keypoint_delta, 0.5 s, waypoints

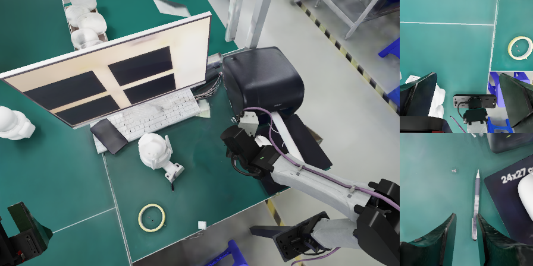R 130 732 260, -5 74 67, 100 9 -3, 27. L -360 503 -33, -18 89 42, 92 0 39, 87. Camera 806, 1 92 39, 100 -1 0

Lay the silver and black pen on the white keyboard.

R500511506502493509511494505 L500500500
